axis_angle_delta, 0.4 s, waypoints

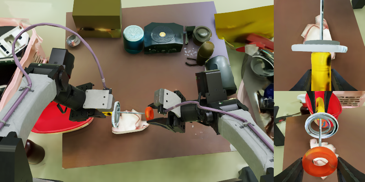R 229 -41 141, 8 88 -47, 99 -10 -1, 41. L 245 105 119, -6 -59 -80, -100 8 1, 22. Camera -12 6 852, 40 0 -92, 0 -100 1

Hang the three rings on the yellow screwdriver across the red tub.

right position: 0.0 0.2 0.4; rotation: 0.75 0.02 0.67 1.0; gripper: 0.0
left position: 0.0 0.0 0.0; gripper: 0.0
